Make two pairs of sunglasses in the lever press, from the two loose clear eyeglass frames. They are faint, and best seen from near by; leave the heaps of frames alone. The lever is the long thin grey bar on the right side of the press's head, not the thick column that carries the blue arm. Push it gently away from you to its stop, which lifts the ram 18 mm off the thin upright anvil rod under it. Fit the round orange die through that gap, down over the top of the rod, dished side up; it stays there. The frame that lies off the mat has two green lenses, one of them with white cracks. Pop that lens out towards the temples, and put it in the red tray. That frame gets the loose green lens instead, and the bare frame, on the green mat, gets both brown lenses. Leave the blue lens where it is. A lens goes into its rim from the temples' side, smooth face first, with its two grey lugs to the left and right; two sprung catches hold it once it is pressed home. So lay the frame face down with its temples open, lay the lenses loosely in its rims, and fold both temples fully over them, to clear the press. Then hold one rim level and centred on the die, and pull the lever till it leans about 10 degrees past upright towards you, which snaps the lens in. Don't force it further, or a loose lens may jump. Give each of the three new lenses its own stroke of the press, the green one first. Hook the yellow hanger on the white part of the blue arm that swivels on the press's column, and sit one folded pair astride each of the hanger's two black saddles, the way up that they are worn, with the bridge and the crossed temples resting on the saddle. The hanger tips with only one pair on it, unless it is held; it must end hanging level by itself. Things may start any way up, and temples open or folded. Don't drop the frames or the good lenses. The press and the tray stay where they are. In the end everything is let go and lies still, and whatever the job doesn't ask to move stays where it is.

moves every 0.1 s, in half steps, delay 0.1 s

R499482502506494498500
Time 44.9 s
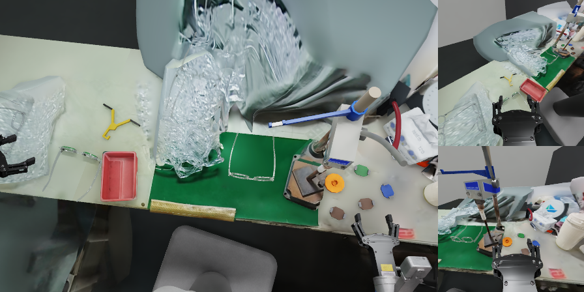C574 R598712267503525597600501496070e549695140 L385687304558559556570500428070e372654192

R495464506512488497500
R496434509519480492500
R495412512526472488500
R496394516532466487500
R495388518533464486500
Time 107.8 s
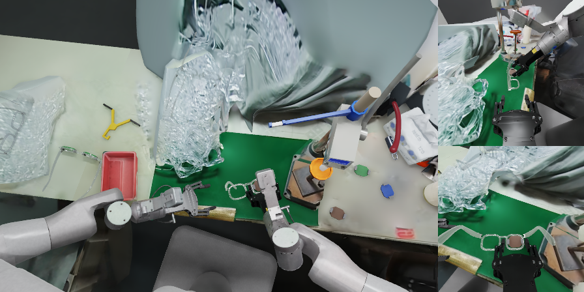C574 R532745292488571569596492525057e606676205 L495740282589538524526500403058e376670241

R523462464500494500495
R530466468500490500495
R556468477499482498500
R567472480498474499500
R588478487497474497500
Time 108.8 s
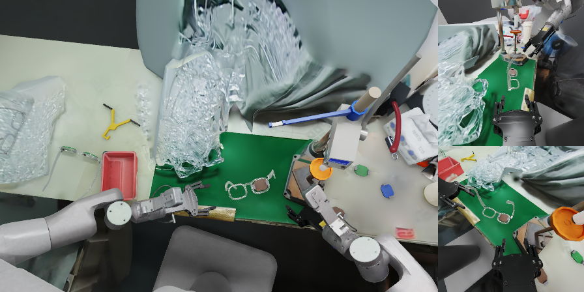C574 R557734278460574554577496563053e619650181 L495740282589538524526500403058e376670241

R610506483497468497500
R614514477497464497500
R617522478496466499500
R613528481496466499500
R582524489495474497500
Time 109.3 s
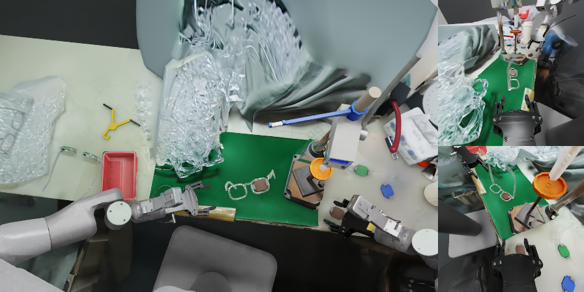C574 R583737270445576534551499586053e619647178 L495740282589538524526500403058e376670241

R555518496498484499500
R523506502500492500500e497518511
R509504502e498512501
R498502499
R497502497
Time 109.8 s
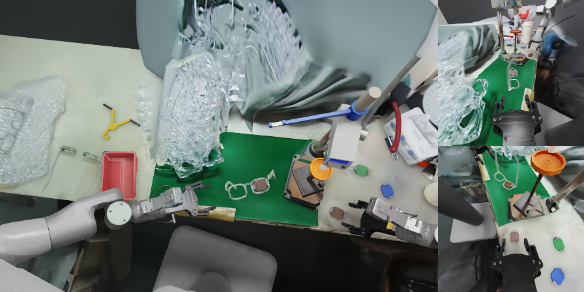C574 R593740269442577528542499591053e619651183 L495740282589538524526500403058e376670241

hold
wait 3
R493518506500502500500
R489536512500504500500
R484546511
R483546507498502501500
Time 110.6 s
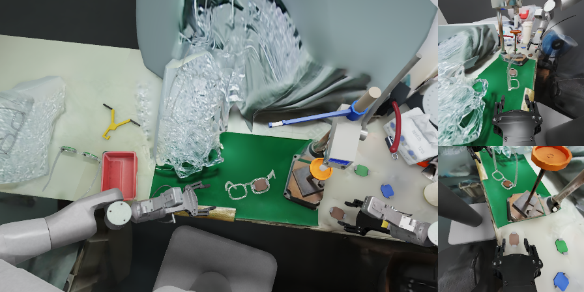C574 R591744271443577529544499590053e618653185 L495740282589538524526500403058e376670241

R487534506
R490526503
R496514501500502500471
R499506498500500500471
R501502498500500500482
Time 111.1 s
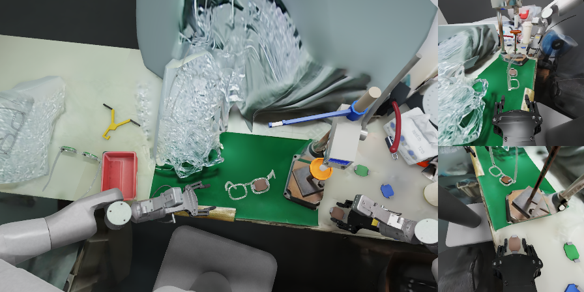C574 R589750272443577529545500590037e618656188 L495740282589538524526500403058e376670241

R499502498500500500493
R501502498500500500493
R501502498500500500493
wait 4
R500482500
R500462500
R497454497
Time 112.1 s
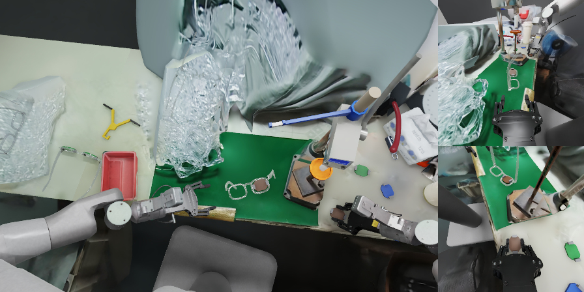C574 R588749271443577528544500590032e618655186 L495740282589538524526500403058e376670241

R494454493502496499490
R473464470500490500490
R454470457502486499490
R432478459502486499490
R418486470500488500490
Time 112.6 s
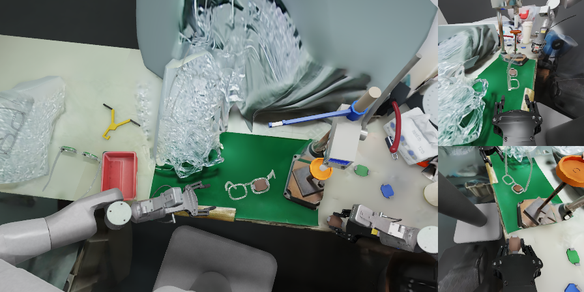C574 R581741264441577524538500593032e619650181 L495740282589538524526500403058e376670241

R393492490501488502490
R379498506501488502490
R366502525501488502490
R365506537502490501490e485564556
R374506545503492503490e479570562
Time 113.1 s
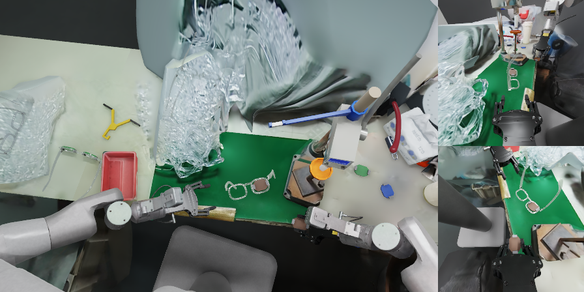C574 R554741265440578519530500595032e618654186 L495740282589538524526500403058e376670241

R377508544502494506490
R410508535501494502490
R438504529
R470516519
R486526510
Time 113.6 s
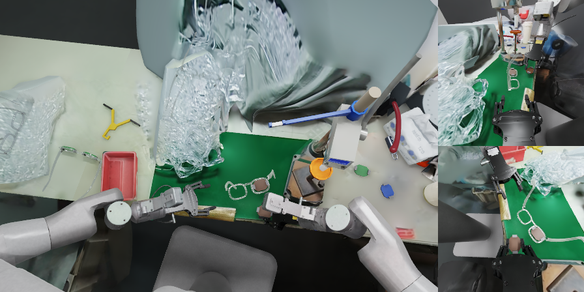C574 R532744273438577517526500596032e613666199 L495740282589538524526500403058e376670241

R497526505
R496522501
R499510502e495514497
Re497510497
R497498503501500502518
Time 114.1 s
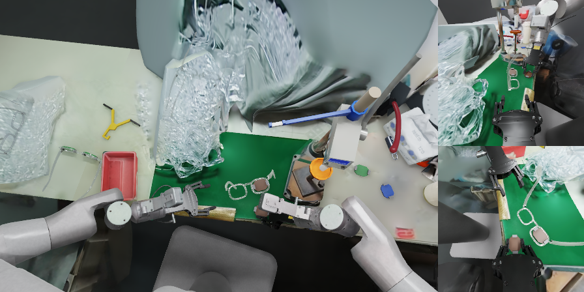C574 R531749273438577517526500597032e611669200 L495740282589538524526500403058e376670241

R499498504500500500518
R499496504500500500513
R499496504
R499496504
hold
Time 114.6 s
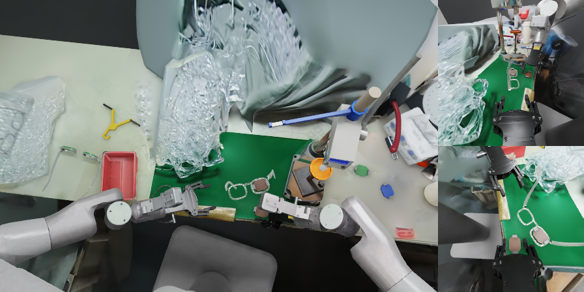C574 R531749274438577516526500597048e611669200 L495740282589538524526500403058e376670241

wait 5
R508482498
R515464496
R520454496
R522454496
R514468498502510499513
R507484502499520498513
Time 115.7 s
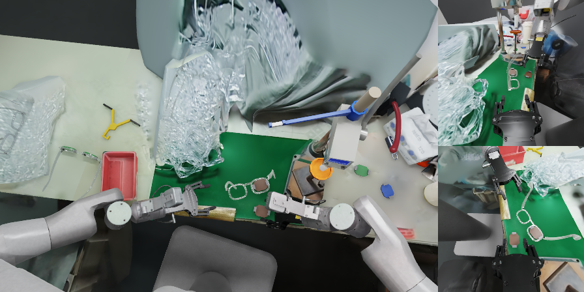C574 R535740273439577518528500596051e613666197 L495740282589538524526500403058e376670241

R495498497497534497509
R489504499497544497500
R487506491496546499500
R487506491494550500500
R488506489494548500500e478550467
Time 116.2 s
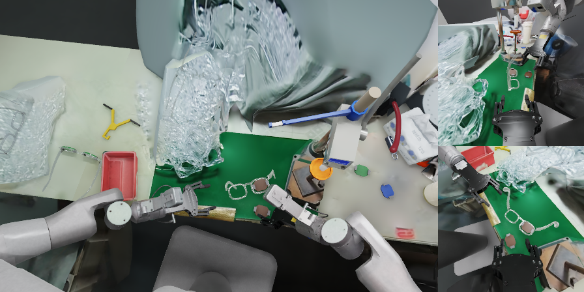C574 R535739276452579538561500579062e613668190 L495740282589538524526500403058e376670241

R485504490496542499500e470558469
R482506489494542502500
R482504489494540502500
R485502490496540501500
R485502490496540501500
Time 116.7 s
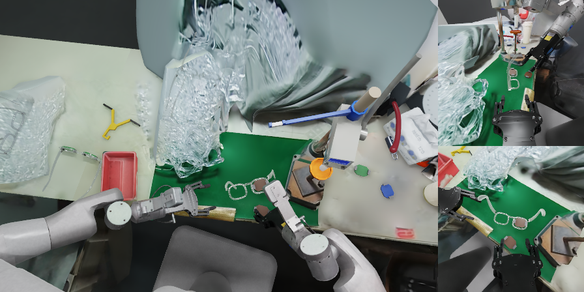C574 R535739276473581552588499547062e605681184 L495740282589538524526500403058e376670241

R484502488495542504500
R482500489495544504500e439560491
R482502487495548504500e428560496
R482500489496550501500
R478502483495546504500
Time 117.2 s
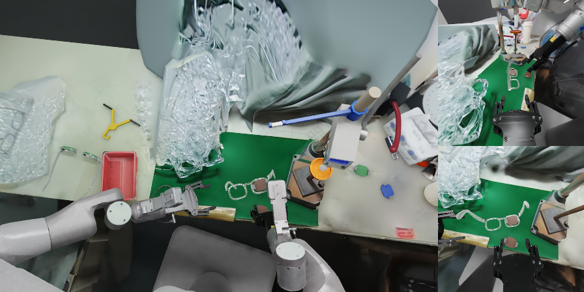C574 R535739275499583556600498505062e587697180 L495740282589538524526500403058e376670241

R480504483495544504500
R479512477492536509500
R471522465487530514500
R492508486495514504500
R491506492
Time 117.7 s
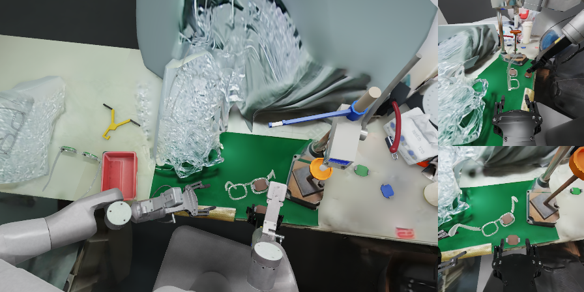C574 R533739273514584552597499475062e549709169 L495740282589538524526500403058e376670241

R499504496
hold
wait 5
R501518502
R502534506500502500500
R504540507
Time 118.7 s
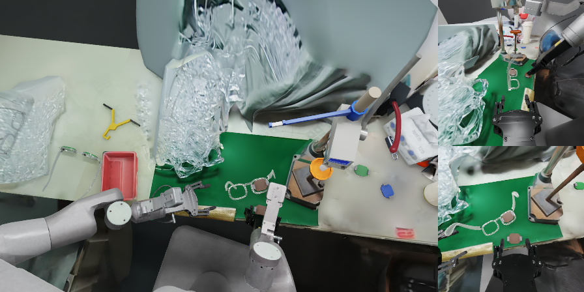C574 R532742272514585551596500473062e548709168 L495740282589538524526500403058e376670241

R503536512
R503526510e504500501
R504518507e498500499
R501510504500500500477
R502504501500502500477
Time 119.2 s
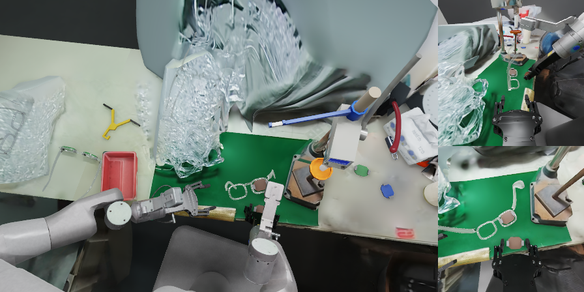C574 R533749274514585551596499473058e551709169 L495740282589538524526500403058e376670241

R502500501500502500485
R500500500500500500492
R500500500500500500492
R502500499500500500492
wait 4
R500482500
R500464500
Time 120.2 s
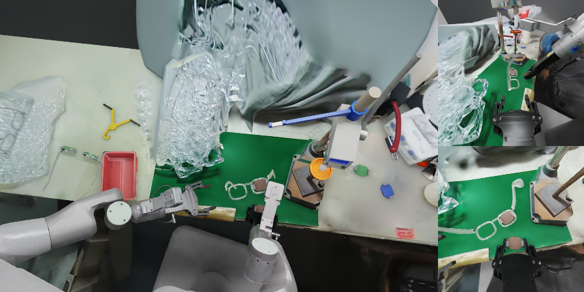C574 R533749274515585550596499473048e550709169 L495740282589538524526500403058e376670241

R495460504
R493468504502498501490
R486478508501488504490
R478486511501480504490
R465484523501466504490
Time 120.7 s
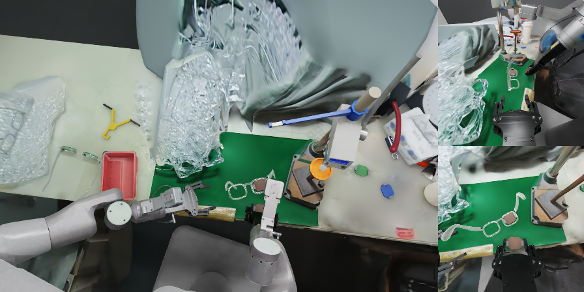C574 R531743274510585551598501479048e549709171 L495740282589538524526500403058e376670241

R453484526500454506490
R455482532502452506490
R462484534503452503490
R477486530504466499490
R490488522503478497490
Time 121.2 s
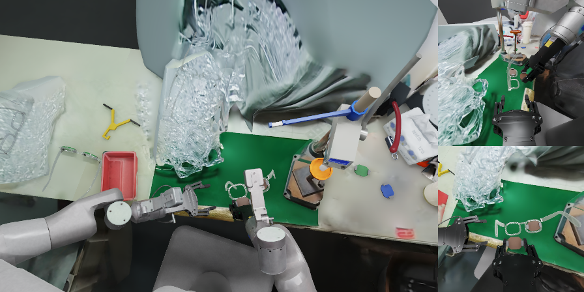C574 R518740280484586549598508517048e566708183 L495740282589538524526500403058e376670241

R490494509502488499490e541484532
R502496508e525490516
R503498503
hold
hold
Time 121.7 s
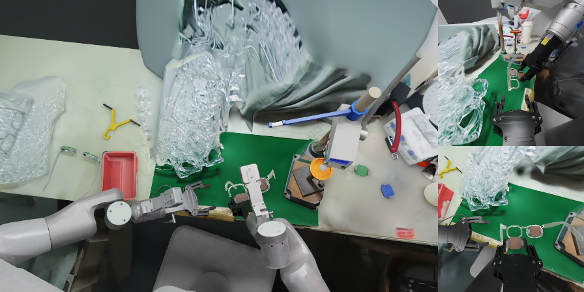C574 R517739281481585549597508525048e574706190 L495740282589538524526500403058e376670241

hold
R495510512
R493520525
R492526531502498499490e531482543
R490528536e537476550
R502528527
R503522516
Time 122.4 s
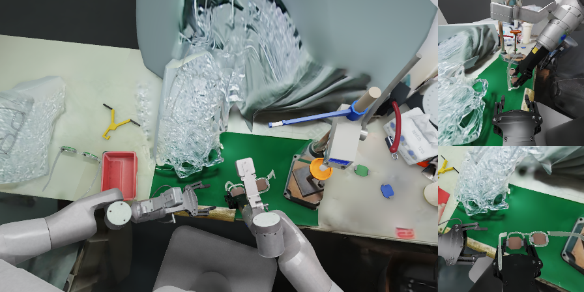C574 R514745287480585549596508525048e578703196 L495740282589538524526500403058e376670241

R501520504e524484518
R501520502e528482519
R505510503
R502502501
R500500500500500500514
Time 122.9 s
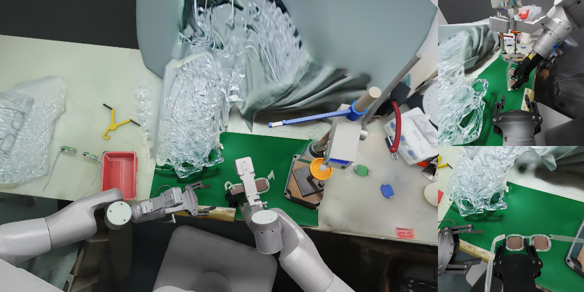C574 R515749289481585549596507525048e582700200 L495740282589538524526500403058e376670241

R500500500500500500510
R500500500500500500506
hold
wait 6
R501484498
R501468498
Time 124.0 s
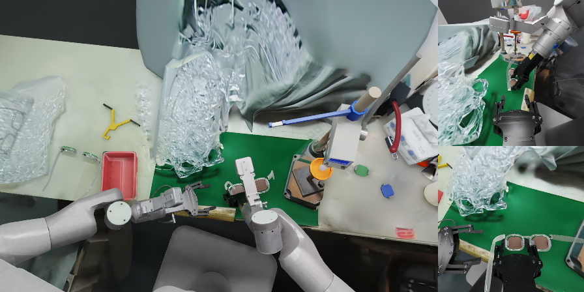C574 R515748288481585549596507525057e583700199 L495740282589538524526500403058e376670241

R505458482
R508458464e532484489
R512470463502500501460e543476490 L502492491499498498500
R519476478506498498460 L503484482499496496500
R535480498510500499460 L513486482
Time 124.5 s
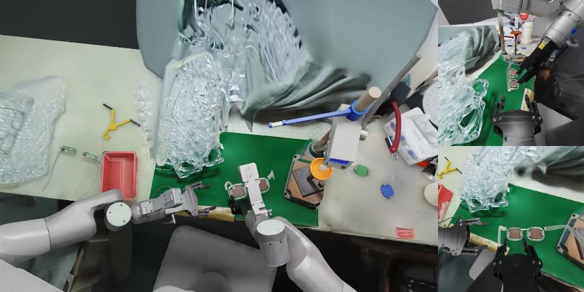C574 R517740283480584550596507525035e588697197 L495739282589538525527500404058e376671241

R548482513517504501474 L523494485499498498500
R582476524525502501489 L537506504
R603468526531498499500 L549516517500502500500
R613474538532500495500 L541514528
R600484542529500498500 L534510530501502502500
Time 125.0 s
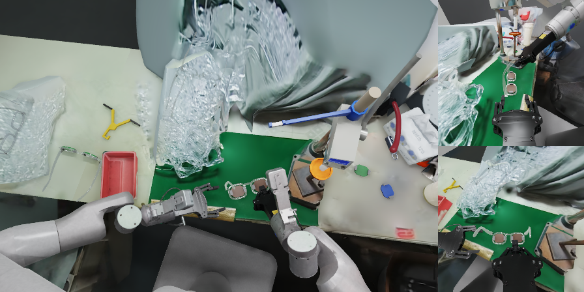C574 R533732289478570568596503527000e602686188 L503740282589537525528499404058e378676241

R573496537523502500500 L518508518
R553504530516504499500 L509498508
R521506515506502500500
R509508502
hold
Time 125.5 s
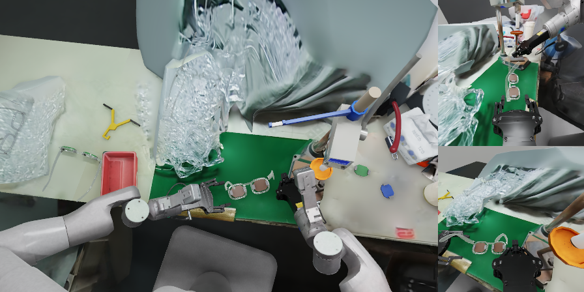C574 R546730297479558579597499526000e608679183 L506741285589538525527500404058e381680242

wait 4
L510512505
L517524510
L526526511501502502500
L528524511
L526516509
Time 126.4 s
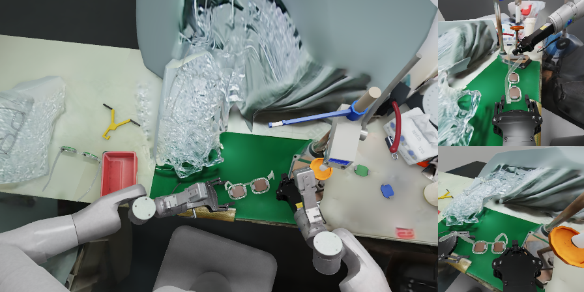C574 R546730297479558578597499526000e608679182 L510746286589539524526500403058e385685243

L519512507
L509512504
L504512501
L502508499
hold
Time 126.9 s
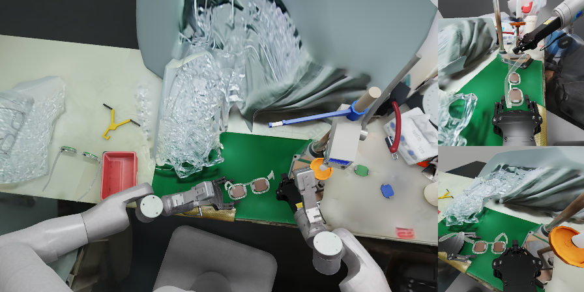C574 R546730297479559578597499526000e608679182 L513749288589539524526500403058e388689243

hold
hold
L498506499
L498508499
L498508501
L498506501
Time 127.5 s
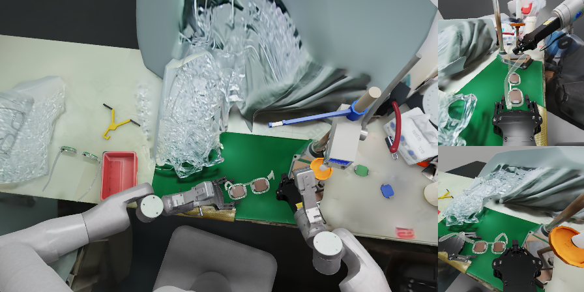C574 R546730297479559578597499526000e608679182 L513749288589538524526500403058e389689243

L498506499
L498506499
L498506499
L498506499
L498506499
L498506499
L498506499
L498504499
L498504499
L498506499
L498506499
L498504499
L498502499
L498500499
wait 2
L498500501498500501460
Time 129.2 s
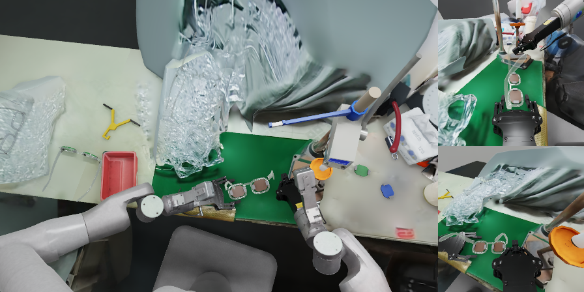C574 R546730297479559578597499526000e608679182 L513749288589538524526501403059e389689243

L498500501498500501460
L499500498500500500460
L499500498500500500460
L499500498500500500460
L499500498500500500460
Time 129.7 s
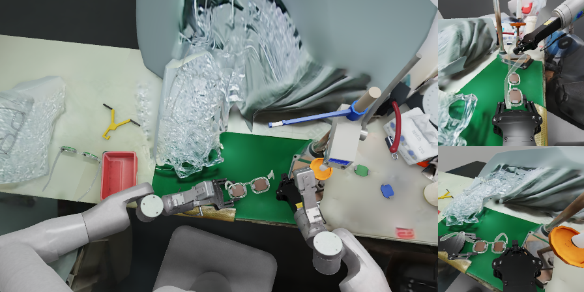C574 R546730297479559578597499526000e607679183 L513749288589539524526500403045e389689244

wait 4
R496500516502502501500
R491500532
R484498532502504499500
R485492527
R465492510
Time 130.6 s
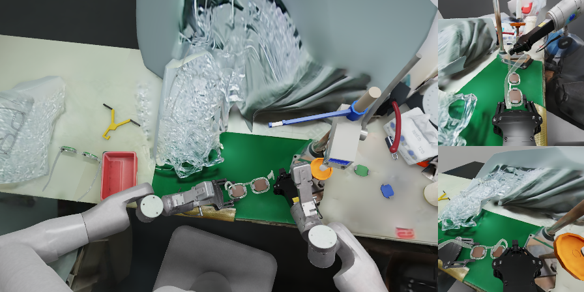C574 R545731301481558579597499524000e605683186 L513749288589539524526500403045e389689243

R453492497
R434502488
R427514484
R428530481e457544502
R437540483e456542498
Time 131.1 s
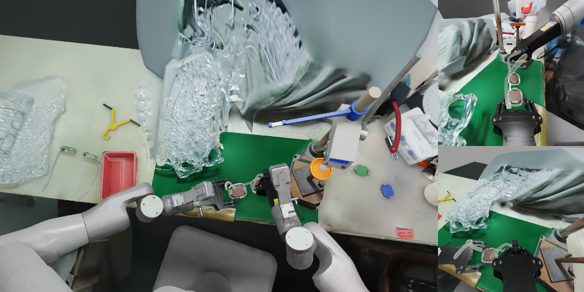C574 R532733300482557580597498524000e599689189 L513749288589539524526500403045e388689243

R452550487
R464550490
R479538494
R486530496
R494514500
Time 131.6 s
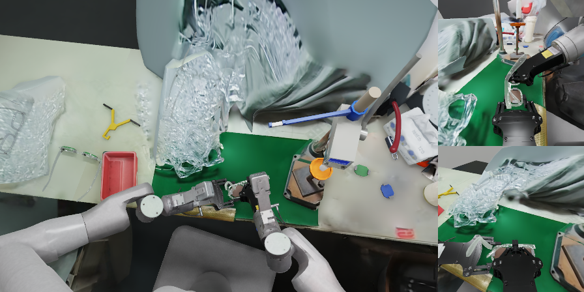C574 R523743297481558579597498524000e592696189 L513749288589539524526500403044e388689243

R498504501
R502488485
R504474472
R497466468
R489464468
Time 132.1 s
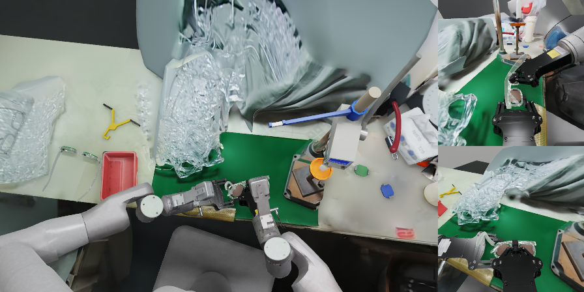C574 R522741293481558579597498524000e592696187 L513749288589539524526500403044e388689243

R456466471
R431470476
R408468477e432544503
R404468478e423546502
R424476491
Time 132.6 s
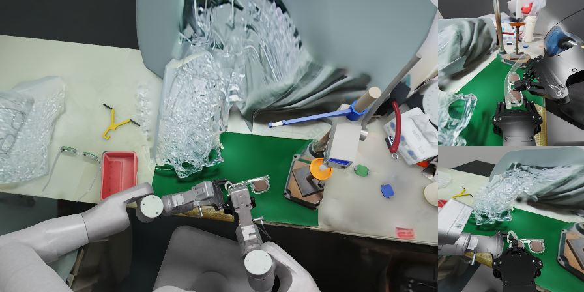C574 R509734287482558580597497524000e585700187 L513749288589539524526500403044e388689243

R449484504
R476492524
R487494535
R512492534
R531490526
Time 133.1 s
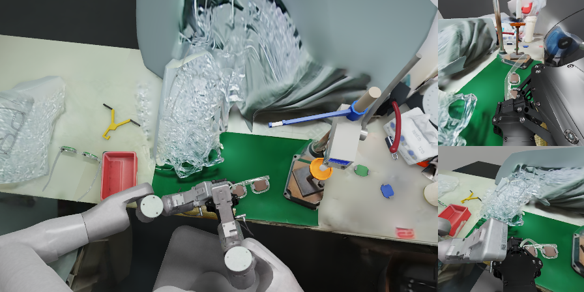C574 R500732290481558579597499525000e576705190 L513749288589539524526500403044e388689243

R559498522
R573504522
R580520523
R577534521e539478478
R563546517e525486480
